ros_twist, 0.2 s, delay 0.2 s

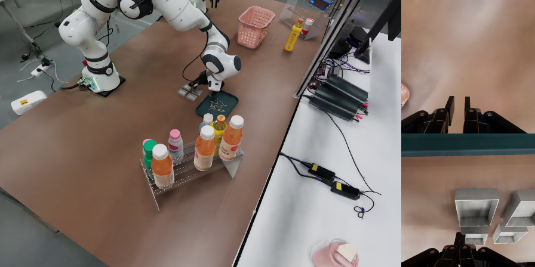R 412 -281 24, -70 4 -71, -5 -100 -1, 1. L 320 124 292, 4 -7 -100, -80 -60 1, 18. Camera 888 -1139 884, -24 54 -81, 87 49 6

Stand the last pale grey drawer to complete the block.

right_twist: {linear: {x: 0.000, y: 0.000, z: 0.000}, angular: {x: 0.00, y: 0.00, z: 0.00}}
right_gripper: {position: 0.001}
left_twist: {linear: {x: 0.000, y: 0.000, z: 0.000}, angular: {x: 0.00, y: 0.00, z: 0.00}}
left_gripper: {position: 0.018}
